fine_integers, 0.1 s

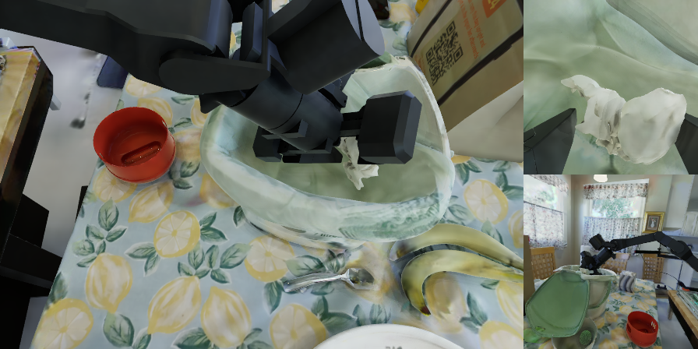R 652 -63 185, 70 -4 -72, 64 -42 65, 59. Camera 519 -253 532, 4 45 -89, 100 -8 1
65230,-6270,18489,21677,13685,8500,5862

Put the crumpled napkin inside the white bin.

65939,-6687,14933,21575,13785,8104,5414
